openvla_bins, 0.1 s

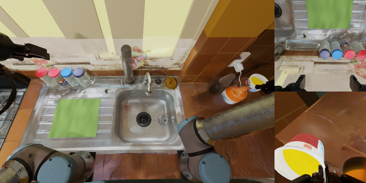R 767 -28 763, -35 -7 94, -62 76 -18, 5. L -367 -124 435, -1 -5 100, -100 1 -1, 87. Camera 770, 0 -44 -90

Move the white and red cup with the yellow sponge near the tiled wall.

125 120 113 128 129 130 0 128 128 128 128 128 128 254
